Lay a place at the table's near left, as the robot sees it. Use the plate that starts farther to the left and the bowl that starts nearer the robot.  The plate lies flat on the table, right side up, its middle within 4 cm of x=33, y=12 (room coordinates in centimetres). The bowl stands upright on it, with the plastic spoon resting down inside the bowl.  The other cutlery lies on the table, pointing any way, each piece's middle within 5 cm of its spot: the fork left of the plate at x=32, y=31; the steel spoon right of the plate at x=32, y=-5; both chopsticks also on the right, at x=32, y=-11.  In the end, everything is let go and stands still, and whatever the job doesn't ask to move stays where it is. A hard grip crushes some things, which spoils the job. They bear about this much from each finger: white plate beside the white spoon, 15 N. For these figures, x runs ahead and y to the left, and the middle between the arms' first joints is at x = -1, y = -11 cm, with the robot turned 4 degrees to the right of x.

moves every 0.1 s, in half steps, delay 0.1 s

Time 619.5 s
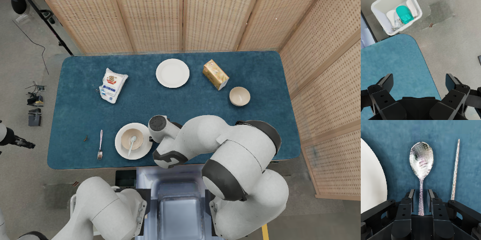C571 R477772315500600500600500506021e535621272 L322729304500600500406500534085e363697198

hold
hold
hold
hold
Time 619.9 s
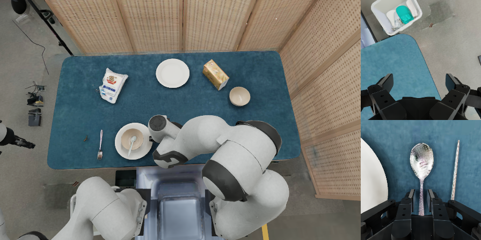C571 R476771316500600501600500506021e535621271 L322729304500600500406500534085e363697198

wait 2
R502480498
R500458498498502500500
R510444496498520498514
R520436495496534498514
R546444492496546496510
R567454487496552496500
